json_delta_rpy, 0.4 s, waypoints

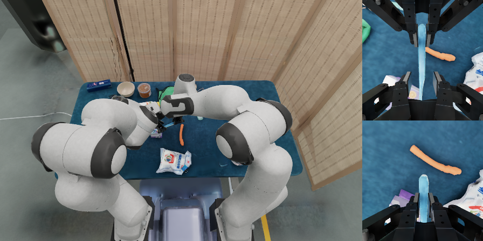R 448 62 145, -8 15 -98, -88 -48 0, 13. L 411 128 149, 23 -44 -87, -88 -48 1, 33. Camera -148 27 1128, 52 0 -85, 3 -100 2

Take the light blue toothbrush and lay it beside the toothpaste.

{"right": {"position": {"x": 0.0, "y": -0.1, "z": -0.1}, "rotation": {"roll": 0.0, "pitch": 0.0, "yaw": -0.1}, "grip": 0.00}, "left": {"position": {"x": 3.3, "y": -4.0, "z": -7.8}, "rotation": {"roll": 0.1, "pitch": -0.1, "yaw": 0.0}, "grip": 0.36}}
